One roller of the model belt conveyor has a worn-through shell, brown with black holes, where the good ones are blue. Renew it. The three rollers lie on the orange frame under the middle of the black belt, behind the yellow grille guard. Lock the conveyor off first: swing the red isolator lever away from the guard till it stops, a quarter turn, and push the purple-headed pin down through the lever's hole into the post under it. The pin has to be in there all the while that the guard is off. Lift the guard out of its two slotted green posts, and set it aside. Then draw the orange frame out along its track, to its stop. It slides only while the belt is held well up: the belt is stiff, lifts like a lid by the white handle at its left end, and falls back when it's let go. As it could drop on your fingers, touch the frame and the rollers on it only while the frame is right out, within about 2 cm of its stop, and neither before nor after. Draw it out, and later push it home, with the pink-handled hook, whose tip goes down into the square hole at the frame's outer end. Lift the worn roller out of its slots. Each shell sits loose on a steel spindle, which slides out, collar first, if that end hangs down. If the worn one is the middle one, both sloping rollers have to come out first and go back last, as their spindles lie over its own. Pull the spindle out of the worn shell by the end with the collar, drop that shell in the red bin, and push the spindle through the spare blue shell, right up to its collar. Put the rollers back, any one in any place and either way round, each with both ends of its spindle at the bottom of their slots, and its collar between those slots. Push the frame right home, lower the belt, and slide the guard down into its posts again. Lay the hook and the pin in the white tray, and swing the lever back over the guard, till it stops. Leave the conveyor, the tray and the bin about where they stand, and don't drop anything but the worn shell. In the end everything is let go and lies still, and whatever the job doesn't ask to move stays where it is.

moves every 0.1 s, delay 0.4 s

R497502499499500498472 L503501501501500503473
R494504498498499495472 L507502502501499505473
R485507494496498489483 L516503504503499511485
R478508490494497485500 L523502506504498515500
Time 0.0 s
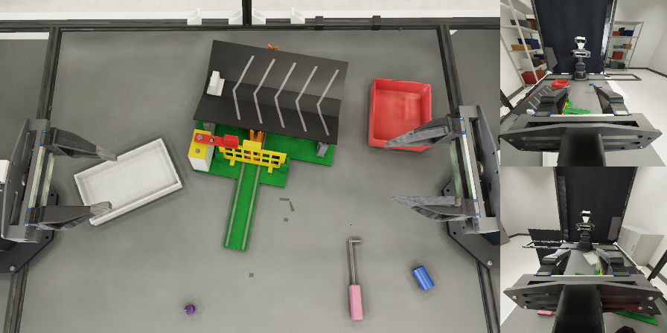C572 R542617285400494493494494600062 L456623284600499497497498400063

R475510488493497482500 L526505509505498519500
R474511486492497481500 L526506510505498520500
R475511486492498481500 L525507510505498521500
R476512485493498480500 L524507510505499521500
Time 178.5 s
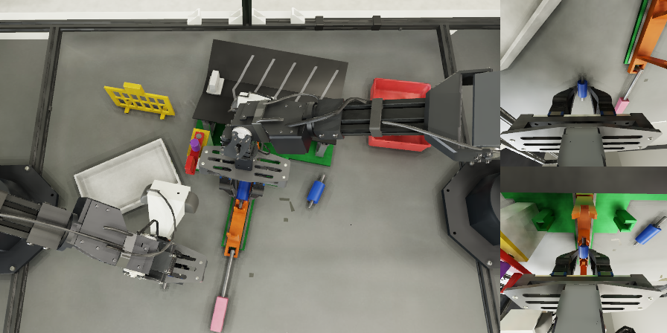C572 R496691297492596474598504482030 L464693264500600497598499480025

R500498499
R500498499
R499498499
R499493499
R500489499
R499477499
R498465500
R504455501502502502505 L501496499
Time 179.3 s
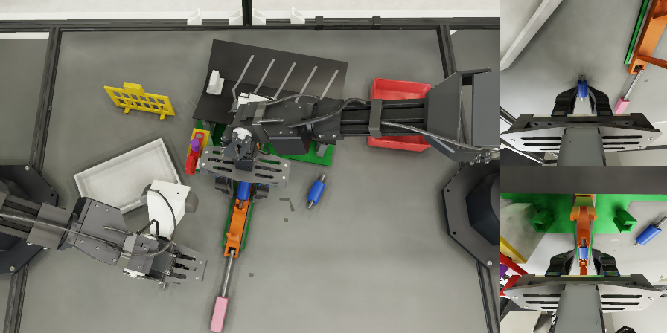C572 R496691297492596474598503482039 L464693264500600497598500480021

R512452502504504502505 L501492499
R513461502504504502500 L502491499
R522470500504504501500 L503484499
R530474500505505500500 L504478499
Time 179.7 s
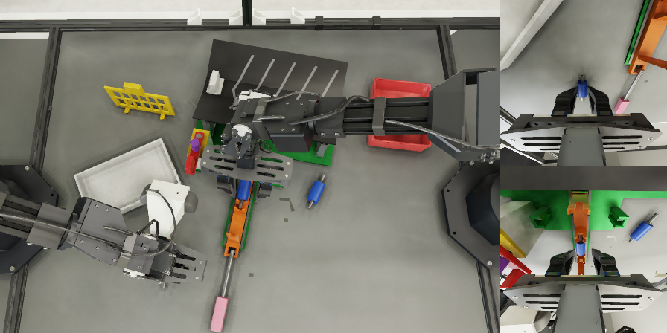C572 R497686297494596474598501483040 L464693264499600497598500481021

R535472500507506500500 L503473499
R523479500505504500500 L503480499
R523480499505504500500 L510479503497500499490
R528479500506505499500 L518475508494500499490
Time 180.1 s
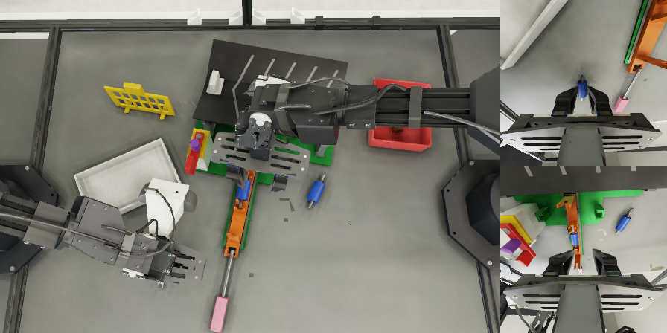C572 R504676298493597478597502477043 L463690264498600497598501481021

R535475500507506499500 L523469513493500500490
R523482500505504500500 L517477509495500499490
R524483500504504499500 L519481510494500500490
R529482501505505498500 L526481512492501500490
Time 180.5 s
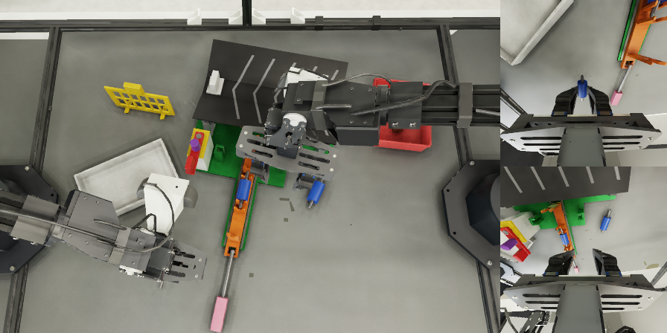C572 R514669298493599484596502471043 L465683265498600496598501481021

R535478501506506498500 L531479518490500501490
R524484501505503499500 L522486514493499501490
R525485500505504499500 L523488513493500501490
R530483501506505498500 L528487513491501501490
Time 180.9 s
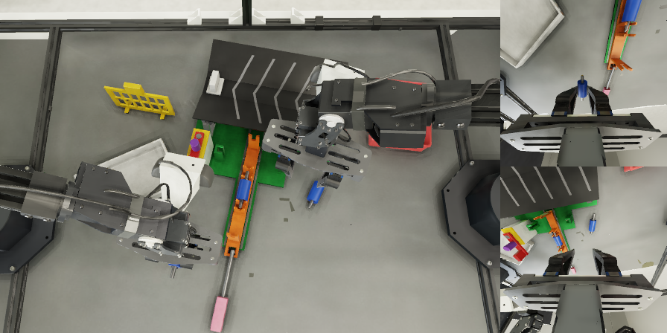C572 R523663298494599490594503466043 L472676269498599488598500480021

R536479501506506498500 L533486518490501501490
R525486501505504499500 L524489515493500500490
R512494501503502499500 L522496512494500501490
R503499500 L522500510493501500490
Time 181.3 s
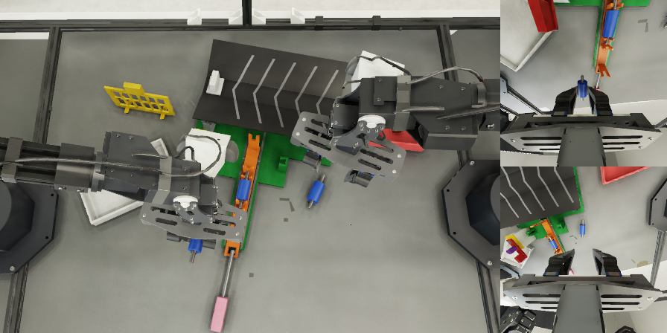C572 R533657299495600497592503460043 L480671274495598478598500481021

L522501510493501500490
L520500512494500500490
L513499507496500500490
L507502502
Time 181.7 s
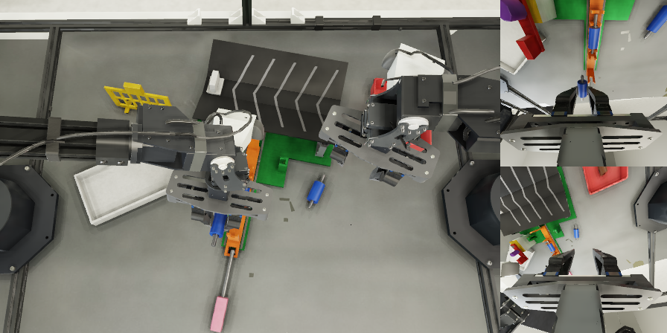C572 R541652299495600501590505457043 L489669280493595470598501481021

L504505499
L504505499
L502506499
L501507498
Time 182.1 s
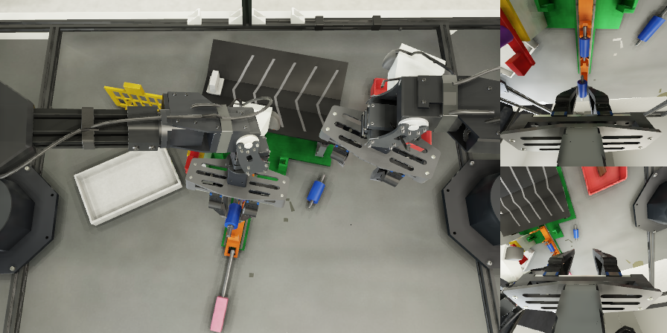C572 R541652299496600501590504457043 L494671283492593464598501481021

L500508499
L500508499
L500504498
L499502499
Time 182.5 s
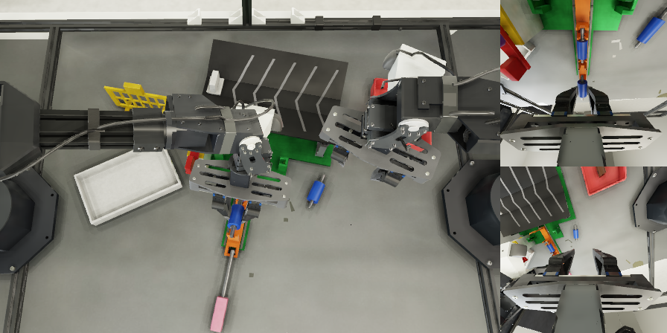C572 R541652299496600502590504457043 L495673283492593464598501481021

hold
hold
hold
hold
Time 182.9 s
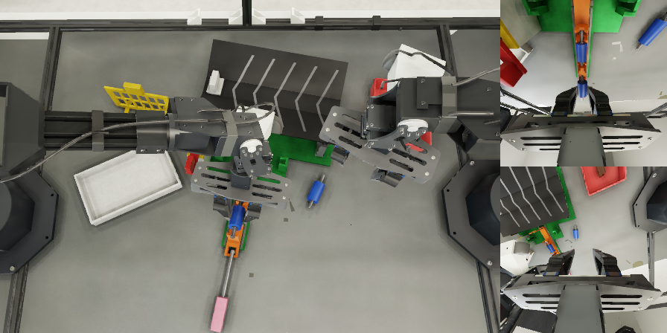C572 R541652299496600502590504457043 L495675283493593464598500481021

hold
hold
hold
hold
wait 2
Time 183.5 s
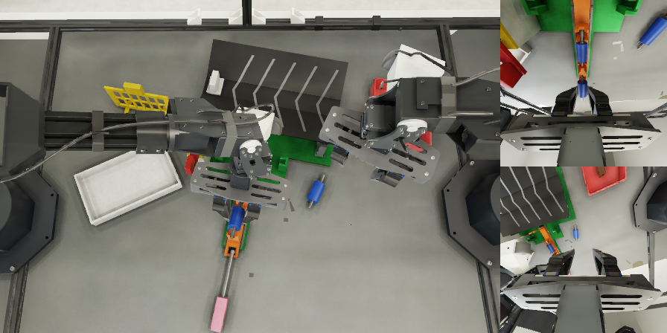C572 R541652299496600502590504457043 L495676283492593464598500480021

hold
L500500500
L501500500
L501502501499499500490
L501505502
L501507502
L500509501
L499511500
L499512500
L500512500
L500512500
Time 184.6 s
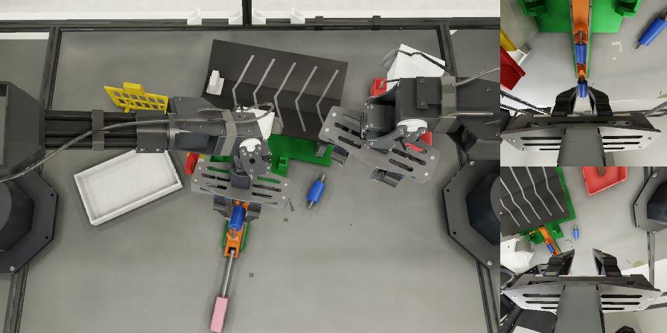C572 R541652299496600502590504457043 L495676283494593463598499481021

L499512500
L499512500
L500513500
L500513500
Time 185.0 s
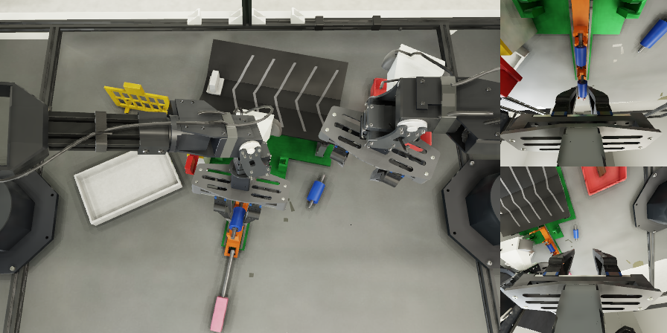C572 R541652299496600502590504457043 L495678283494593463598499481021

L499510499
L500507499
L499506499
L500505499
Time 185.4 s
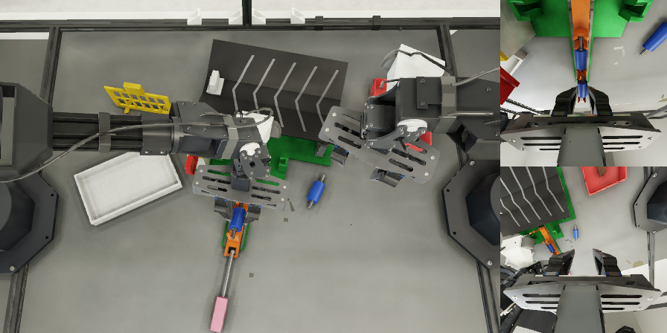C572 R541652299496600502590504457043 L495681284494593463598499481021

L500504499
L500504499
L500503499
L500504499
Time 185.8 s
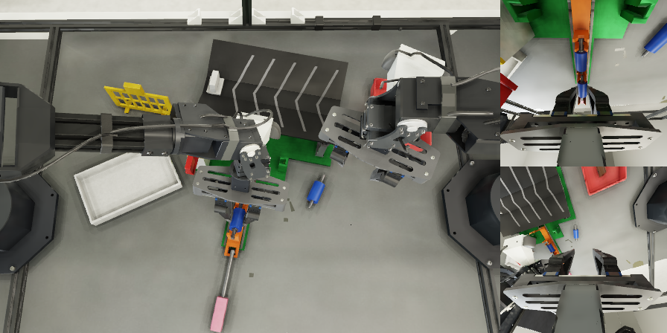C572 R541652299496600502590504457043 L495682284493593463598499481021

L500503499
L500504499
L500503499
L500504499
L500504499
L500504499499500501520
L500504499499500501520
L500503499499500501515
L499504500
L500504500
L500504500
L499504500
L500504500
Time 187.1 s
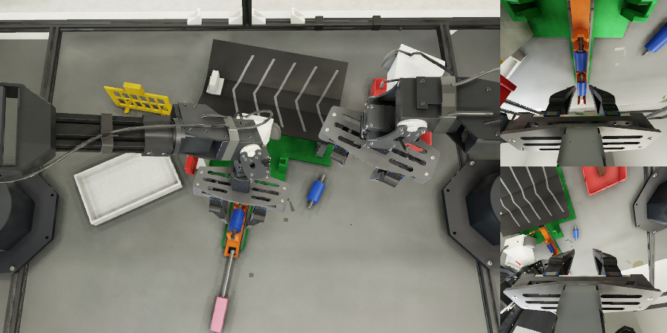C572 R541652299496600502590504457043 L495682283494592462598499481039

L500503500
R504505500 L500500500
R508510500 L500496500
R512522499 L500485501
R515533499 L502474501
R513527499 L503475501
R502529500 L503473496503499497500
R493533501 L502472492506499497500
R490536502 L501471488507500497500
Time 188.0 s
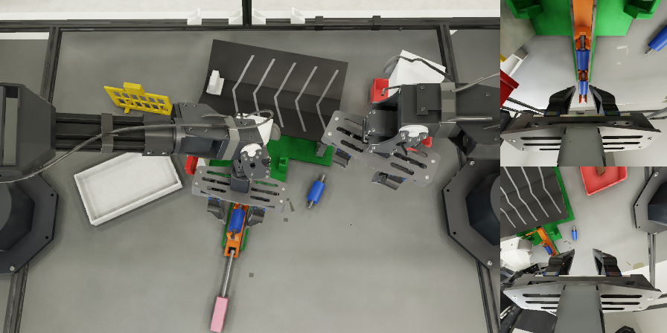C572 R543657299496600502590504457043 L494681283491592461598501480039

R484533502 L500477480510501496500
R478531503 L498481475513501496500
R475527503 L498485474513502496500
R478527503 L495491470516502496500
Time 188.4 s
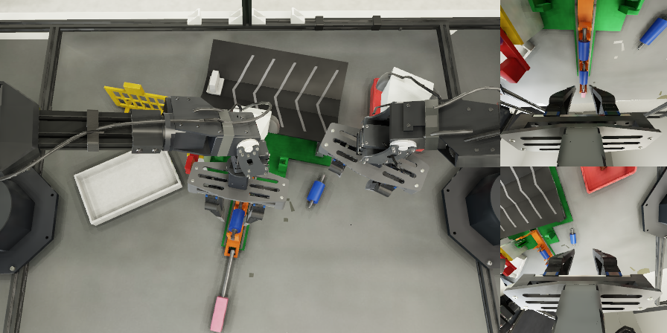C572 R542667299495600502590505457043 L494673282493593465598501482039

R481531503 L493494467519501496500
R489522502 L493498463520501495500
R495509502 L492500461520502495500
R498501501 L493504463521502495500
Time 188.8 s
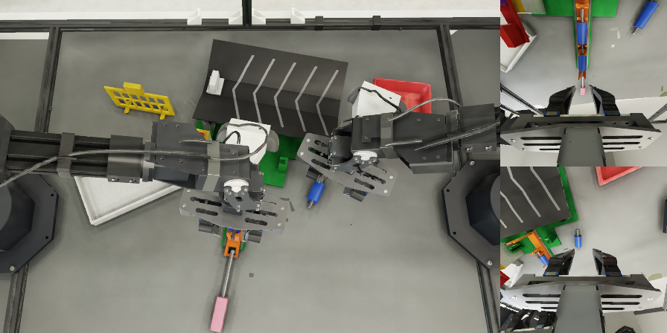C572 R535678299497600502590503457043 L493667274496598479598500481039

L493507464521502495500
L493512466520502496500
L494515469518501497500
L497513476515501497500
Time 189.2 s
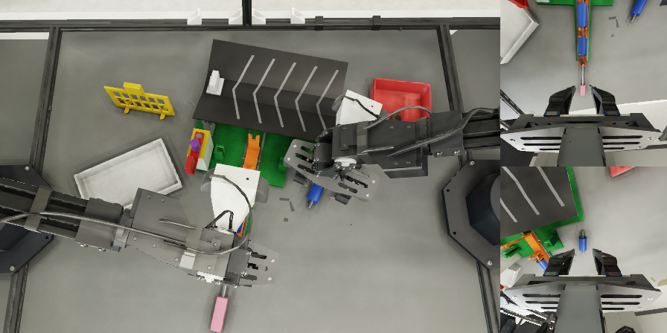C572 R531684300497600502590503457043 L491666261501600503598499481039

L499512481512501497500
L500511486510501498500
L500510488508500499500
L501508489507500499500
